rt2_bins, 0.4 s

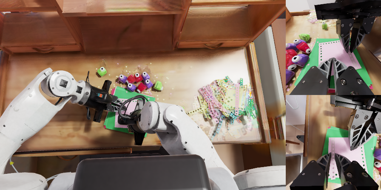R 186 36 19, 3 39 -92, 100 -8 0, 10. L 246 67 17, -21 -73 -65, -96 28 -1, 0. Camera 96 -2 832, 23 -1 -97, -3 -100 0

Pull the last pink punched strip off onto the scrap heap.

0 128 127 142 135 127 128 255 128 128 128 128 128 128 255
